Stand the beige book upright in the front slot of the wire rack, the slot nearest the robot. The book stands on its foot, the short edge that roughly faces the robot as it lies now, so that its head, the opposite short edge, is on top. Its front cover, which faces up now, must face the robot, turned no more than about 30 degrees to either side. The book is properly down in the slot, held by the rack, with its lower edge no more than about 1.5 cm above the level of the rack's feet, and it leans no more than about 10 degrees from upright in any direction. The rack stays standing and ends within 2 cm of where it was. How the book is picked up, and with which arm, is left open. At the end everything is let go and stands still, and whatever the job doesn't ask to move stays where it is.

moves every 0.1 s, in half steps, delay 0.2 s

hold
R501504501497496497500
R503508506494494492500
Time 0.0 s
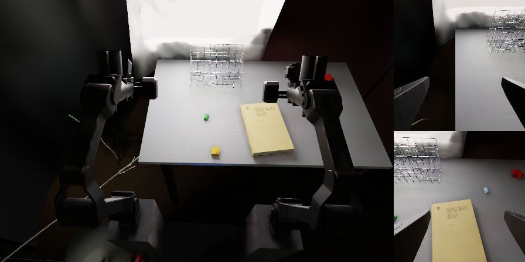C557 R573646388506564576600497494086 L448643393506563577600499493086

R506512508491490489500
R506516511488486486500
R511520512485484484500
R512522514484480482500
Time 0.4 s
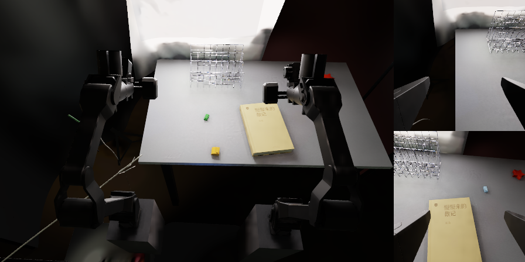C557 R573648390506568573600491500086 L448643393506563577600499493086

R512526516482476481500
R515530516482474481500
R515532516479470481500
R516536515476468481500
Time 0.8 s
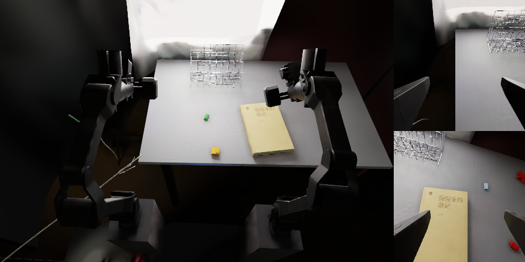C557 R576653393504576565597480517086 L448643393506563577600499493086

R516538515476464481500
R518540516478462483500
R519542515478460486500
R520544513477458487500
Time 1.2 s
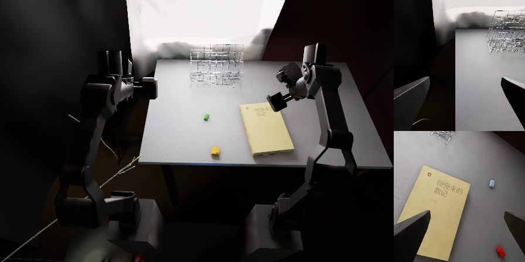C557 R579661396500585552587474542086 L448643393506563577600499493086

R522546512477456490500
R520546510480456493500
R520548507481456494500
R520546505483456498500
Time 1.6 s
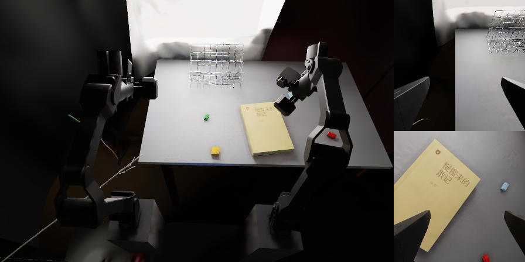C557 R583670398493593537568477570086 L448643393506563577600499493086

R521546503483456501500
R520544502486458504500
R519544503489458503500
R518542500489460506500
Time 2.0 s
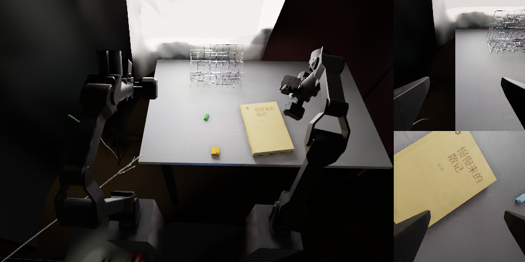C557 R587680399484596522543487589086 L448643393506563577600499493086

R517538499490462508500
R515538498492464509500
R514536496496468510500
R512532495496472510500
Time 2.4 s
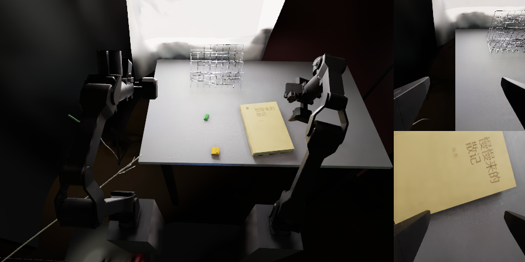C557 R590689399475596508517496598086 L448643393506563577600499493086

R510528495498474509500
R510522498499478510500
R508520497500482508500
R506516497499486507500
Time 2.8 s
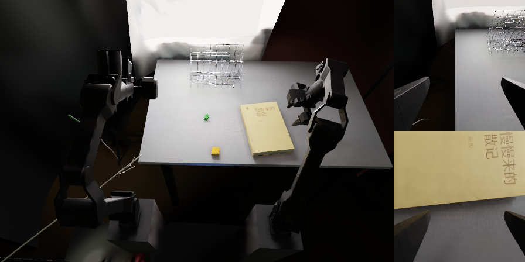C557 R593695398467594500498499600086 L448643393506563577600499493086

R504510498499490504500
R503506500500494503500
hold
hold
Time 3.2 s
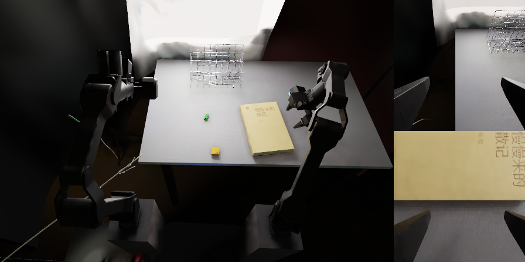C557 R594698397463593497489499599086 L448643393506563577600499493086

hold
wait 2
L507502504499504501500
L528508517496512504500
L556516534493524510500
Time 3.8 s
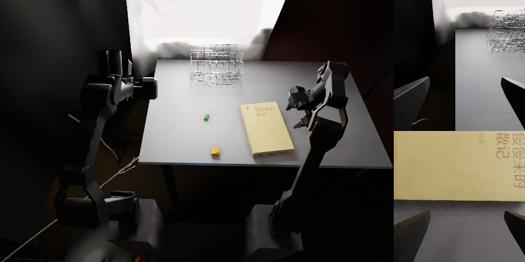C557 R594698397462593497488499599086 L448643393506563577600499493086

L586528545491538513500
L613540554490548518500
L640556551487556520500
L662570544487562523500
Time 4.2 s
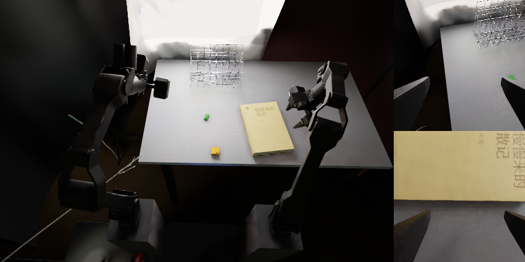C557 R594698397462593497488499599086 L461648400516568571596505473086

L680582531489568525500
L690596510490570523500
L692604487491570522500
L685610468494568522500
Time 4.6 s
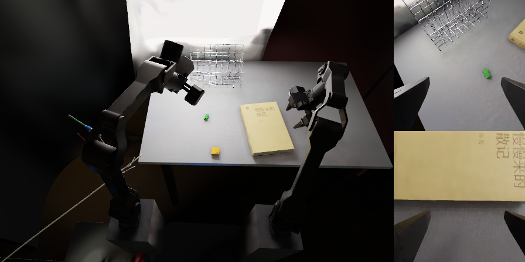C557 R594698397462593497488499599086 L494663407533578553573515433086

L669606453495564520500
L644602445495556517500
L616588443496546513500
L585568453499534510500
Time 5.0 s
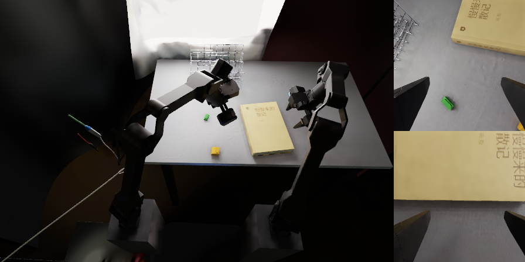C557 R594698397462593497488499599086 L530686400541586531532518407086

L551540471500520506500
L518514489499508501500
hold
hold
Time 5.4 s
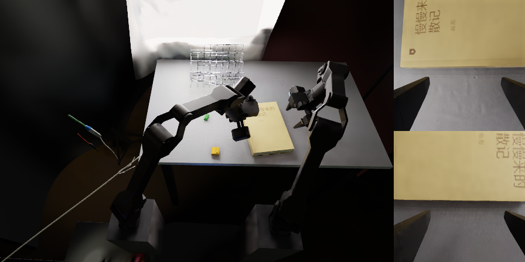C557 R594698397462593497488499599086 L545698392541589521511518402086

hold
hold
hold
R499506507500500500467 L500504508501500501460
R500510518500500500467 L500510518501500501460
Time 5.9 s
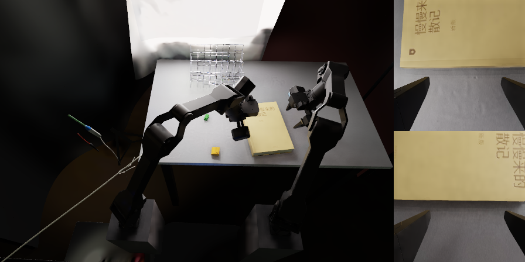C557 R594698397462593497488499599086 L545698392541589520511517402086

R500514521500500500482 L498514523500500500460
R498514523 L497516521500500500460
R498512520 L498514523500500500471
R500512521 L500514521500500500483
